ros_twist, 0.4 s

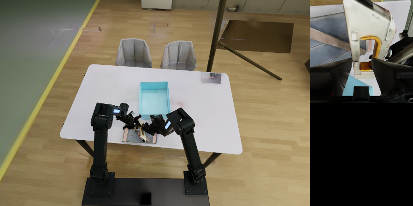R 335 46 110, 24 72 -65, 9 65 75, 32. L 357 78 116, -9 -64 -77, -27 76 -60, 20. Camera -152 -27 1216, 54 -1 -84, -1 -100 0

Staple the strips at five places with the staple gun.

right_twist: {linear: {x: 0.001, y: 0.001, z: 0.002}, angular: {x: -0.01, y: 0.00, z: 0.00}}
right_gripper: {position: 0.033}
left_twist: {linear: {x: 0.000, y: 0.002, z: 0.000}, angular: {x: 0.01, y: 0.01, z: 0.01}}
left_gripper: {position: 0.000}
